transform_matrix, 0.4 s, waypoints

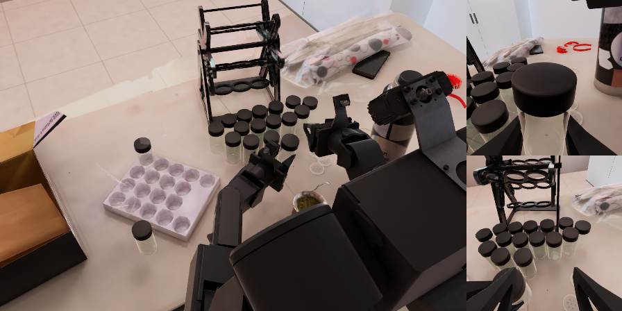R 390 -151 213, 93 -10 -36, -14 -99 -9, 56. L 417 -90 115, 37 -92 -9, -93 -36 -8, 37. Camera -118 344 897, 58 -30 -76, -47 -88 0
right matrix: 0.346 -0.143 0.927 0.390 -0.136 -0.986 -0.101 -0.151 0.928 -0.091 -0.361 0.213; gripper: 0.056
left matrix: -0.043 -0.928 0.370 0.417 -0.110 -0.364 -0.925 -0.090 0.993 -0.080 -0.086 0.115; gripper: 0.037

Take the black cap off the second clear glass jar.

right matrix: 0.336 -0.196 0.921 0.353 -0.206 -0.970 -0.131 -0.090 0.919 -0.146 -0.366 0.232; gripper: 0.057
left matrix: -0.382 -0.923 0.051 0.416 -0.149 0.007 -0.989 -0.069 0.912 -0.386 -0.141 0.160; gripper: 0.000
